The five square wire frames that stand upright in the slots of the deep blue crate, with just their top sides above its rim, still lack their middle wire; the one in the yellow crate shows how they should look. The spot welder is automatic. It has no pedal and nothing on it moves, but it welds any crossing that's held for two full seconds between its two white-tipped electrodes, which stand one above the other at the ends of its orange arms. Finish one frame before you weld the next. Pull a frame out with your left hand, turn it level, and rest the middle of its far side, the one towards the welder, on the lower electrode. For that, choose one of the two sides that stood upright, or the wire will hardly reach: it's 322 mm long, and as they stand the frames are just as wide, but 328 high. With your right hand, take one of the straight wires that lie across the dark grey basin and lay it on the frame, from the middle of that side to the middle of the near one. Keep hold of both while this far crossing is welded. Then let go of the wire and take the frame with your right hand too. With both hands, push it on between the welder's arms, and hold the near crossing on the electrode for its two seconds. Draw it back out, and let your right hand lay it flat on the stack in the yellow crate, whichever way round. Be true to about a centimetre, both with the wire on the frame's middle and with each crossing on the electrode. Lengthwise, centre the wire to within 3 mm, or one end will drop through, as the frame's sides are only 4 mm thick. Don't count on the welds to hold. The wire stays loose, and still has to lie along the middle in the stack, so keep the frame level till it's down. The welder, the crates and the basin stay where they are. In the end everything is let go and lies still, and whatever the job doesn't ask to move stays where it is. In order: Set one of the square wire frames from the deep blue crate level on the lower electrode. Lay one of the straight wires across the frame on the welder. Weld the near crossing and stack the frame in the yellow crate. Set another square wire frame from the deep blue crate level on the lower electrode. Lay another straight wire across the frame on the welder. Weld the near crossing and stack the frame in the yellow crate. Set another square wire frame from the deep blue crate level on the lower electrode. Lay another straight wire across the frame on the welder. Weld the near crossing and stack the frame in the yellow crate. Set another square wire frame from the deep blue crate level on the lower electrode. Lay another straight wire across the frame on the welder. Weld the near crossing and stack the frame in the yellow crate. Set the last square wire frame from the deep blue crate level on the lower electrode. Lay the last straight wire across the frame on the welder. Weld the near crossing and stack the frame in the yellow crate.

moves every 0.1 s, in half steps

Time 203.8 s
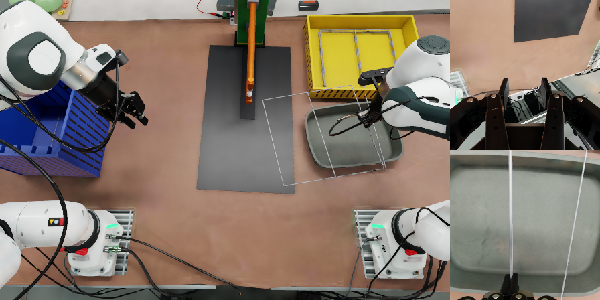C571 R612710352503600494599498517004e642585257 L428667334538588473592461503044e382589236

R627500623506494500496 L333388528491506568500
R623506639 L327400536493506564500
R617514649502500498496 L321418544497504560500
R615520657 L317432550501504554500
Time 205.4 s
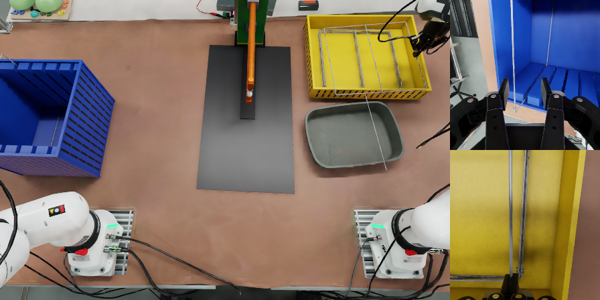C571 R674720431506600494600494502004e639610327 L317657360461592498592539498044e382586246

R531548641502508508496 L413598522506506512500
R521560618502508508496 L434602517504506508500
R508574586504506508496 L452584513502504508500
R497580564504506506496 L462566513502504508500
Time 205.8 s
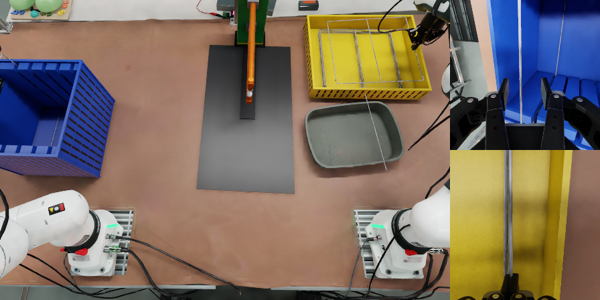C571 R680729444506600493600494499004e643627338 L307673361460591499591540497044e379584252

R485580544504504506496 L472542513504502508500
R479574534506504506496 L478526514504502508500
R479568532508504508496 L486508514506502506500
R481566528508506508496 L490498512506500506500
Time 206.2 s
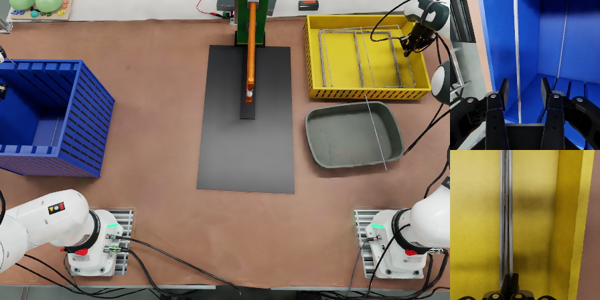C571 R680742445506599492600494500004e644635342 L304679361460591499591540496044e378584255

R483550528508506508496 L492490512506500508500
R483538528508506508496 L494488512506500508500
R483520528508506508496 L496488512504502508500
R481506528508506508496 L496488510504502506500
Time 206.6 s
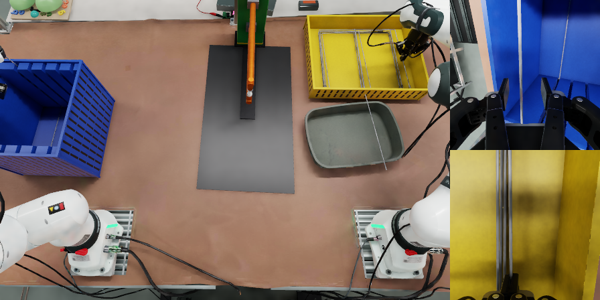C571 R681748446505600492600494499004e645638343 L304679361458591500591541496044e377584256

R481500526508506506496 L498490508504500506500
R481500526508504506496 L500494506
R481500526508504506496 L502496504
R486500522506504506496 L506498500
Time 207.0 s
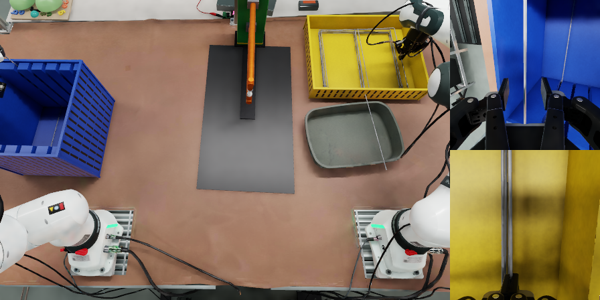C571 R679748447504600494600496498004e645639344 L303678362457590501590543497044e377584256

R492500514504504504496 L506498500
R498502508 L504498498
L502498498
L500498496
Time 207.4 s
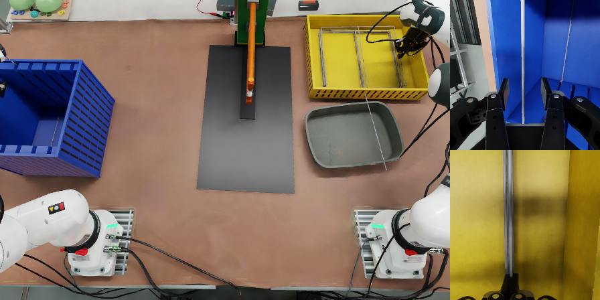C571 R679748449502600495600497497004e646640344 L303678363456590501590544497044e378584256

L500498496
L500498496
L500498496
L500498496
L500498496
L500498496
L500498496
L500498498
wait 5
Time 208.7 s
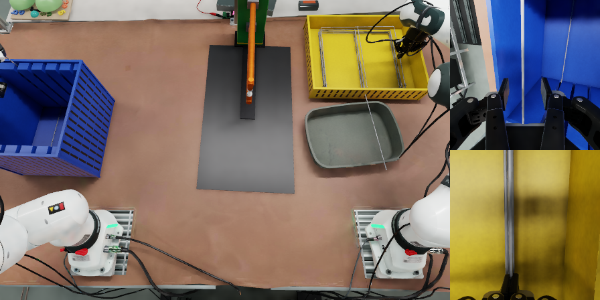C571 R678748449502600495600498497004e646640344 L304678362456590501590544497044e378584255

R500498498500500500514 L500500498500500500460
R500498498500500500514 L500500498500500500460
R500498498500500500514 L500500498500500500460
L500500500500500500469
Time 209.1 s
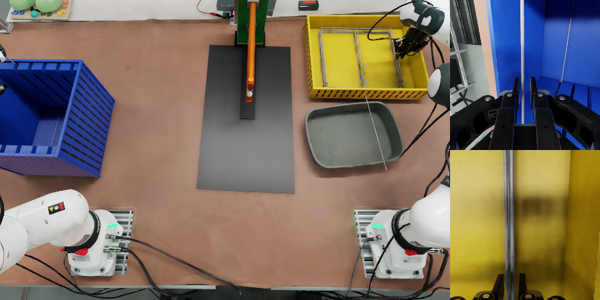C571 R678748449502600495600498497018e646640344 L304678362456590501590544497011e378584255

L500498500500500500484
L500500500500500498493
L500498500500500498493
L500498500500500500493
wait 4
L500500500
L498500500
R500490496 L498490500
R500482496 L496480498
R500454496 L496454498
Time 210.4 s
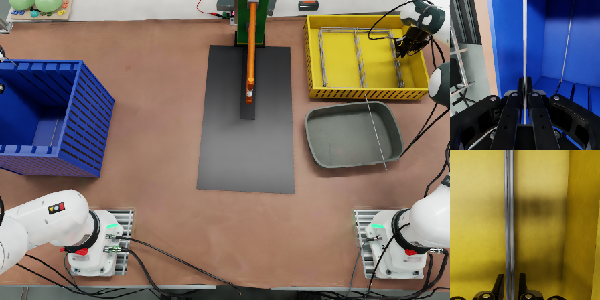C571 R678747450502600496600498497018e646639343 L303677362456590501590544498006e378584254

R498428494 L496430500
R498396492 L498404502
R500374488 L500386506
R500376482496498498512 L502376510
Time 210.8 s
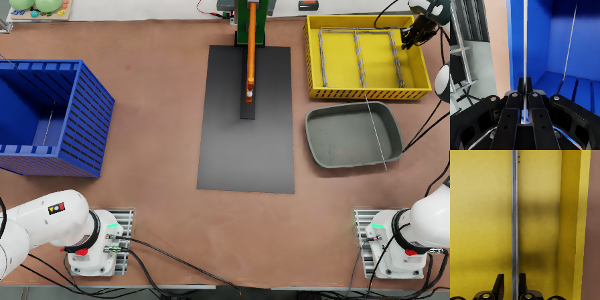C571 R677732450501600497600499496018e645633341 L302665360455589501589545498006e380585250

R500390478496498498512 L504374512500504494493
R491428456498496498512 L506372514498504494493
R481460434498494498500 L506370516498504494493
R464488397500492500500 L508362518498504494493
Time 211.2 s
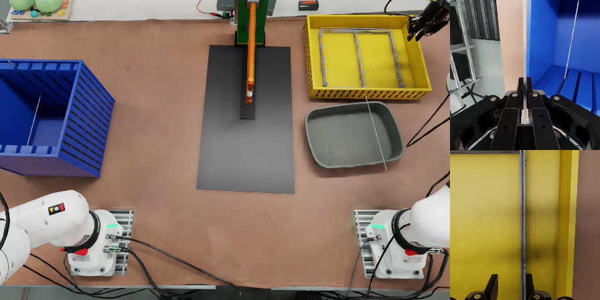C571 R675720447498600498600501496030e644623336 L302645359454589501589546499006e381585247

R449498371502488502500 L510354522498504494493
R427500340504484504500 L509348524498504494493
R412496318506484504500 L511346526498506494493
R396492308508484502500 L509348532498506494493
